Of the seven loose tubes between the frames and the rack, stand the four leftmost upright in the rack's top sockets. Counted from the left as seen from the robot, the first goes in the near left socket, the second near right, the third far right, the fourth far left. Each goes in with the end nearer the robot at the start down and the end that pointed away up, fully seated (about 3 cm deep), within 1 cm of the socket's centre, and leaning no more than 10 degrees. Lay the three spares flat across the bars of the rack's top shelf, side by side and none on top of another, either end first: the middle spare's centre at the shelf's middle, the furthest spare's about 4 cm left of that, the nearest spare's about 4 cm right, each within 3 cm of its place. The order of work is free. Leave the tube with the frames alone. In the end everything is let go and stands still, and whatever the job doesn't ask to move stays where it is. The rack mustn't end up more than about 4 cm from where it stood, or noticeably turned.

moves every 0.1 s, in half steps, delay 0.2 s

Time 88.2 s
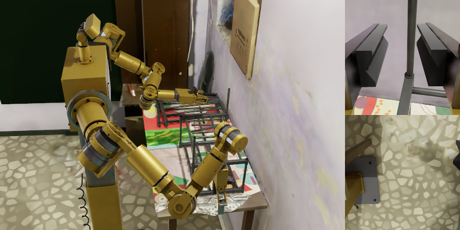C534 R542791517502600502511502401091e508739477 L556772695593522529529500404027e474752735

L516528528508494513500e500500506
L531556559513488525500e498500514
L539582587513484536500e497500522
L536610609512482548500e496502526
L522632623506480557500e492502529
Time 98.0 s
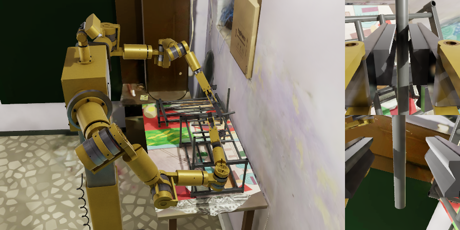C534 R544771645496499600528596502048e484771533 L556767644546573450489449415011e485720750

hold
R500500500500500500460
R500500500500500500460
R500500500500500500463
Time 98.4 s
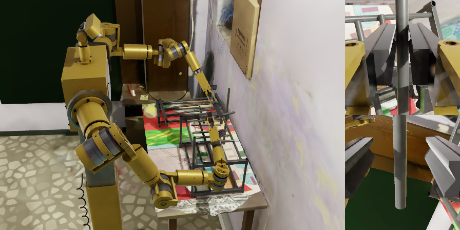C534 R544771645496499600528596502037e484771533 L556767644546573450489449415011e485720750

R500500500500500500483
R500500500500500500490
R500500500500500500490
R500500500500500500490
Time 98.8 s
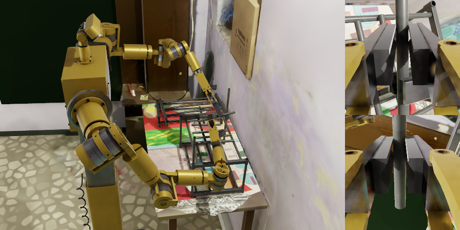C534 R544771645496499600528596502010e484771533 L556767644546573450489449415011e485720750

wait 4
L500500500500500500517
L500500500500500500517
L500500500500500500512
hold
hold
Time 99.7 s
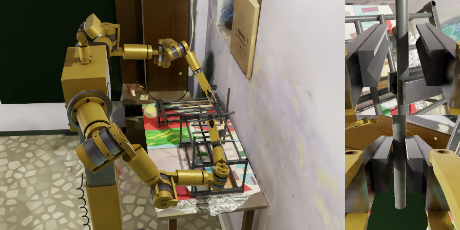C534 R544771645496499600528596502010e484771533 L556767644546573450489449415026e485720750

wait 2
L493484515
L487470527500498500500
L474446542
L461430548
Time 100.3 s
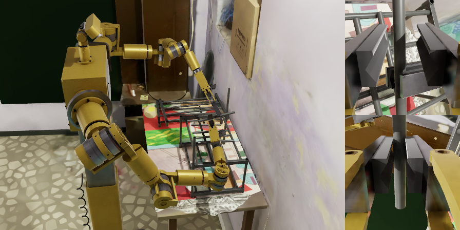C534 R544771645496499600528596502010e484771533 L553763647546573450489449415026e484717753

L458420551
L458420551
L477450530
L499480510
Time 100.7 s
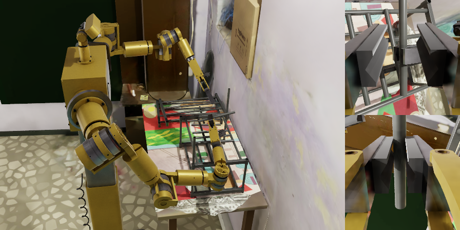C534 R544771645496499600528596502010e484771533 L544749656546573450489449415026e483713759

hold
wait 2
R508502496499502497490e501500496
R531510483500510487490e496508488
R556518464499520472490e487518477
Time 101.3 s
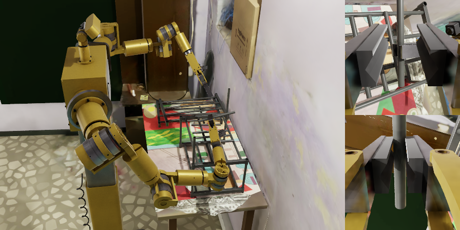C534 R545771645496499600528596502010e483772532 L544747657547573449489448415026e482711761

R578526444496530461490e478526465
R592530425492534453490e471530455
R595532409487538449490e468532449
R593528396484540446490e463532446
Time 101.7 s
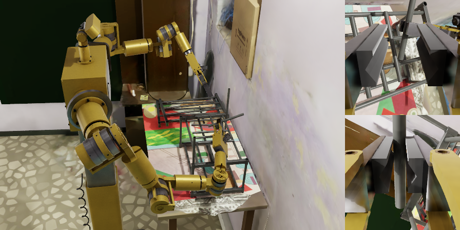C534 R561775635516500599554584491011e479776527 L544747657547573449489448415026e482711761

R583524390480538447490e462530443
R571520393476534450490e465524446
R559514397476530456490e466520449
R544510411480526466490e470516456
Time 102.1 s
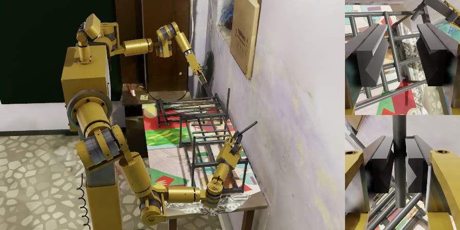C534 R580778613544500590576553463010e473781517 L544747657547573449489448415026e482711761

R529506432483518473490e475512467
R513506460490510484490e485506480
R506504483496504494490e494502492
R499504497
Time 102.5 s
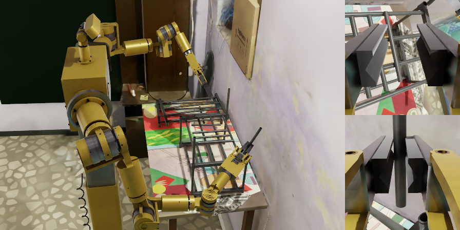C534 R588779599557499582578531446010e468784510 L544747657547573449489448415026e482711761

hold
hold
hold
R504508499e504498499
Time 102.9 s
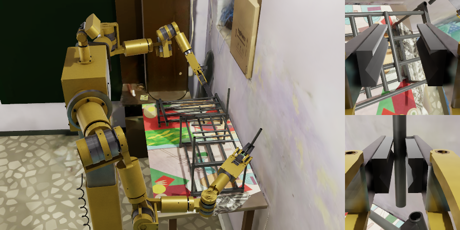C534 R588779598557500582578531446010e468784509 L544747657547573449489448415026e482711761

R510522501e511496499
R513526500e513496500
R506514500e508496501
hold
hold
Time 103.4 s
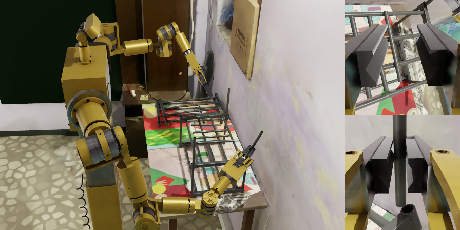C534 R590783598557500582578531446011e469783509 L544747657547573449489448415026e482711761

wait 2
R499504502
R500506500
R500506500
R502506501
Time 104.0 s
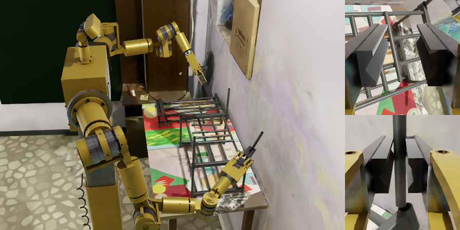C534 R590784598557500582578530446011e469783509 L544747657547573449489448415026e482711761

R503504499
R503502499
R503502497
R504504495
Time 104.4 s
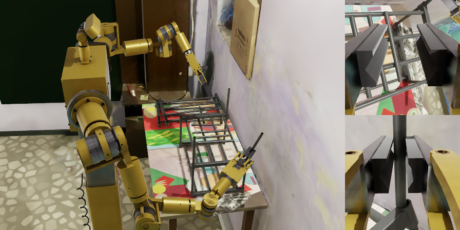C534 R590785598557500582578530446011e469783509 L544747657547573449489448415026e482711761

R503504497
R503502499
R497504503494500494490
R491504508488500485490
